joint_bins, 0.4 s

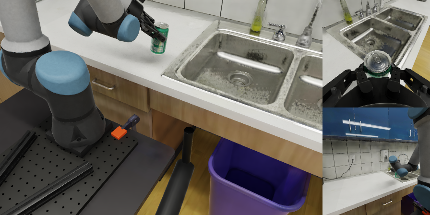R joints -183 -83 147 -189 -126 36, 417 -30 126, 44 -61 -67, -78 -62 5, 54. Camera -345 -482 586, 63 37 -68, 51 -86 0

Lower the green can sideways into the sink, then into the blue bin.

124 125 126 134 132 124 76
